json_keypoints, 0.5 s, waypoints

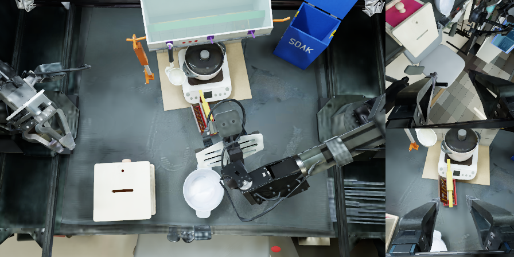R -38 -48 181, 69 22 -69, 30 -95 1, 44. L -104 274 308, -58 -60 -55, 1 -68 74, 54. Camera -177 14 870, 20 0 -98, 2 -100 0
{"right": {"points": [-121.2, -74.2, 263.1, -47.6, -17.7, 180.6, -28.1, -78.6, 181.0]}, "left": {"points": [-34.3, 346.4, 373.4, -103.7, 248.9, 335.2, -104.6, 299.2, 280.7]}}

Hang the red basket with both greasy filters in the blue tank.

{"right": {"points": [-114.3, -65.9, 250.6, -39.0, -7.4, 171.1, -19.1, -68.2, 170.9]}, "left": {"points": [-32.3, 342.6, 373.4, -101.2, 244.6, 335.3, -102.7, 295.4, 280.5]}}
